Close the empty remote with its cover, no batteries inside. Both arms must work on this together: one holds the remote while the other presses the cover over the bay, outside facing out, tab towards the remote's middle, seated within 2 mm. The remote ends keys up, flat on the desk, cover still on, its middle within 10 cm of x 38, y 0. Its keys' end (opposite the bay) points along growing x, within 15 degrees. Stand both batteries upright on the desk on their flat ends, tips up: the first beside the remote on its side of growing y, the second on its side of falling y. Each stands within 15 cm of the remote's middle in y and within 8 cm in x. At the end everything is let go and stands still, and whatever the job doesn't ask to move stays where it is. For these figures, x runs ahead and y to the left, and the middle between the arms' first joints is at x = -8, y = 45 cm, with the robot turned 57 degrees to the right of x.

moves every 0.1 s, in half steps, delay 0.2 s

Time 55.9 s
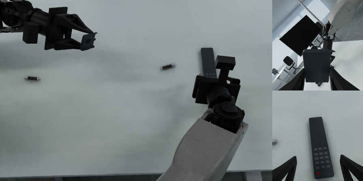C566 R560690344509559580599502488067e487639218 L477648348589491455475572435037e324633351

R497504505 L499498504
R497502505
R497502505
R498500503
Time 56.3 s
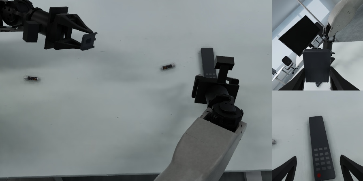C566 R560691345509559580599502488067e487639219 L477648348589491455474571435037e324632351

R496500502
R496502502e492506504
R497504501
R496500502
R497504498
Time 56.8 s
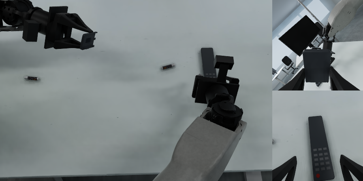C566 R560690346510559580599500488067e486639219 L477648348589491455474571435037e324632352

R498504496
R498504499
hold
hold
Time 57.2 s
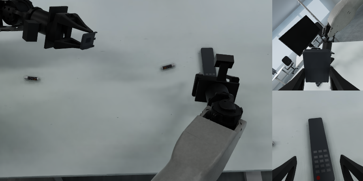C566 R560691346510559580599500488067e486639220 L477648348589491455474571435037e324632352

hold
R502514508
R506526516
R505520515
R505512518501498498505
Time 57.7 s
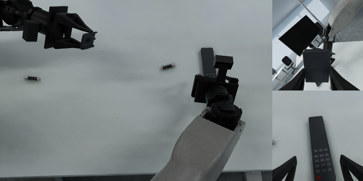C566 R560695346509559580599501487067e486639222 L477648348589491455474571435037e324632352

R507506519501498498505
R509512515
R505510515
R504508512
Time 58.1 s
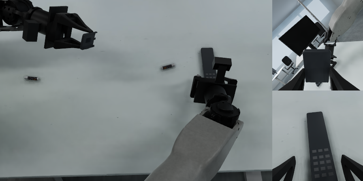C566 R561698348509560580599502488071e485637227 L477648348589491455474571435037e324632352

R503506509
R503506509
R503504507
R501502506
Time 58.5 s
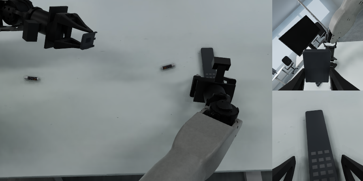C566 R561701349509560580599502488071e485636230 L477648348589491455474571435037e324632352

R502502504
R502502504501500498460
R502500504499500497460
R502500501498500499460
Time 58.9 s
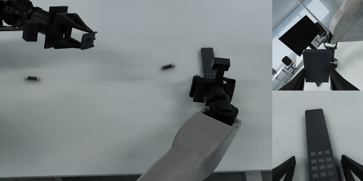C566 R561701350508559580599502488058e485635231 L477648348589491455474571435037e324632352

R503500499498500499462
R503500499499500497463
R504500501499500497463
hold
